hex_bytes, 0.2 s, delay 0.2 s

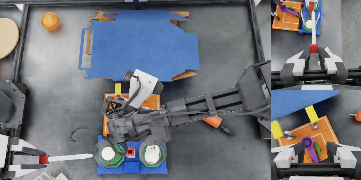R -8 685 159, 17 90 39, 91 0 -41, 42. L -239 601 16, 67 74 1, 9 -7 -99, 20. Camera 781, -2 95 30, 100 2 0

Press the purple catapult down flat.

7EC7F38428008008007B37E98077FB7DB810845E8C
